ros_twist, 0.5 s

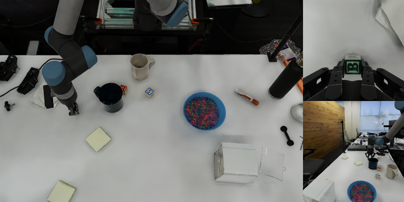R 473 -311 27, 0 0 -100, -97 -26 0, 28. Camera 964 19 1060, -45 0 -89, 0 100 0

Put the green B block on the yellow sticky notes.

twist: {linear: {x: -0.001, y: 0.001, z: 0.039}, angular: {x: 0.00, y: 0.00, z: 0.00}}
gripper: {position: 0.000}
